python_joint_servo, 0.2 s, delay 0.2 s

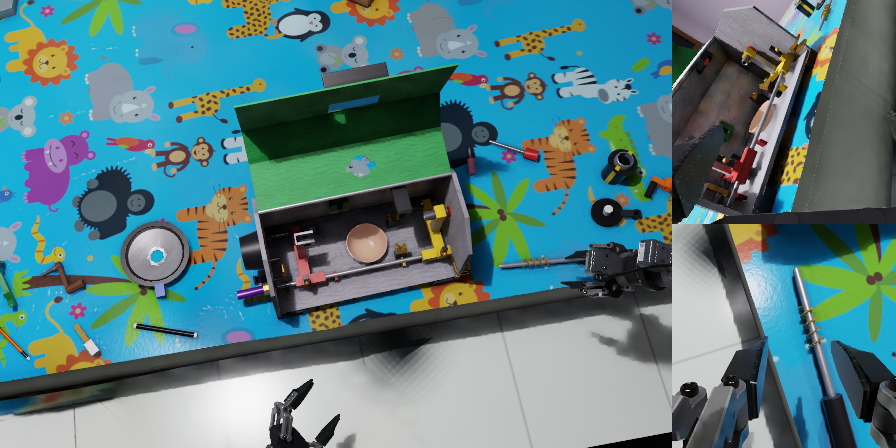R joints -50 21 -11 76 18 6 -44, 423 -397 329, 32 42 -85, 92 -34 18, 45. L joints 43 -45 74 -74 23 -19 -60, 280 70 306, 67 -74 -11, -52 -35 -78, 99. Camera 105 84 1605, 35 -6 -93, -17 -99 0
right.servo_j([-0.880, 0.363, -0.184, 1.326, 0.320, 0.099, -0.776])
right.gripper.move(0.045)
left.servo_j([0.756, -0.781, 1.284, -1.290, 0.406, -0.331, -1.051])
left.gripper.move(0.099)

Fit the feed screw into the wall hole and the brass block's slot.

right.servo_j([-0.744, 0.432, -0.214, 1.113, 0.189, 0.231, -0.923])
right.gripper.move(0.046)
left.gripper.move(0.100)
